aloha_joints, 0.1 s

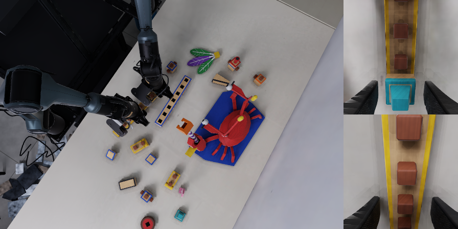R joints 40 105 -43 29 25 112, 219 -86 19, 3 25 -97, -99 15 1, 52. L joints -52 112 -74 1 55 48, 236 24 39, 0 0 -100, -99 16 0, 52. Camera 453 -195 964, -12 18 -98, 84 55 0
[-0.913, 1.959, -1.288, 0.019, 0.956, 0.846, 0.52, 0.706, 1.835, -0.753, 0.502, 0.439, 1.955, 0.52]

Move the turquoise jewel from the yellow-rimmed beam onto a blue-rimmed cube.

[-0.915, 1.964, -1.280, 0.032, 0.941, 0.824, 0.51, 0.709, 1.849, -0.747, 0.515, 0.427, 1.941, 0.52]
